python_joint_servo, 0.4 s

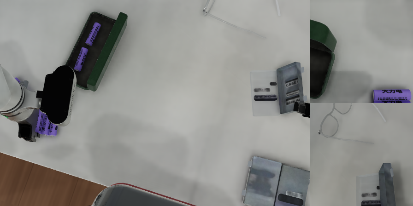R joints 31 84 -123 -59 -80 -54 163, 384 -195 59, 19 52 -83, 26 -84 -47, 9. L joints -25 -72 145 100 123 62 -152, 224 298 19, 1 0 -100, -99 -16 -1, 49. Camera 96 16 1017, 22 6 -97, 28 -96 0
right.servo_j([0.534, 1.470, -2.144, -1.027, -1.403, -0.948, 2.841])
right.gripper.move(0.009)
left.servo_j([-0.429, -1.264, 2.524, 1.739, 2.140, 1.083, -2.644])
left.gripper.move(0.049)

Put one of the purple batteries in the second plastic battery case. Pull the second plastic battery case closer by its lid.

right.servo_j([0.454, 1.431, -2.195, -1.233, -1.489, -0.860, 3.008])
right.gripper.move(0.003)
left.servo_j([-0.440, -1.262, 2.418, 1.866, 2.118, 1.228, -2.888])
left.gripper.move(0.039)
